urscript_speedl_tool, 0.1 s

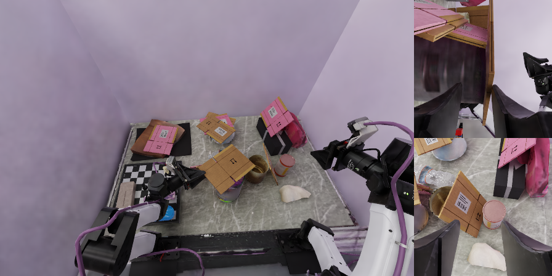R 370 479 321, -30 34 89, 95 0 32, 48. L -43 659 329, 80 4 60, 3 -100 3, 35. Camera 826, -2 78 63, 100 3 0

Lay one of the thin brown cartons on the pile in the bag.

speedl(in_tool([0.000, 0.000, 0.000, 0.00, 0.00, 0.00]), a=5) # right
rq_move(117) # right
speedl(in_tool([0.006, 0.002, 0.015, 0.00, 0.00, 0.00]), a=5) # left
rq_move(158) # left
